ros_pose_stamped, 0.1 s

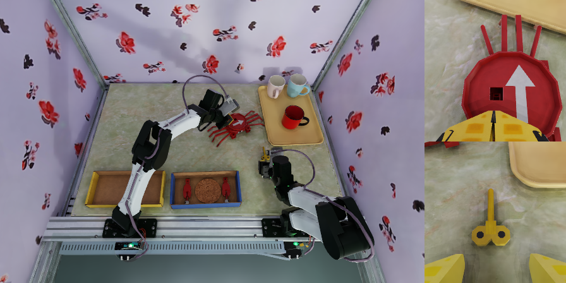R 269 -261 27, 80 3 -60, 5 -100 2, 51. L 467 -94 77, 35 -67 -66, -89 -46 0, 0. Camera -174 2 949, 51 -1 -86, -1 -100 1
right_pose: {position: {x: 0.2687, y: -0.2610, z: 0.0273}, orientation: {x: -0.895, y: -0.028, z: -0.444, w: 0.005}}
right_gripper: {position: 0.0513}
left_pose: {position: {x: 0.4670, y: -0.0936, z: 0.0771}, orientation: {x: 0.778, y: -0.475, z: 0.352, w: 0.213}}
left_gripper: {position: 0.0000}

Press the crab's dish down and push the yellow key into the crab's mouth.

right_pose: {position: {x: 0.2721, y: -0.2591, z: 0.0330}, orientation: {x: -0.890, y: -0.028, z: -0.455, w: 0.014}}
right_gripper: {position: 0.0525}
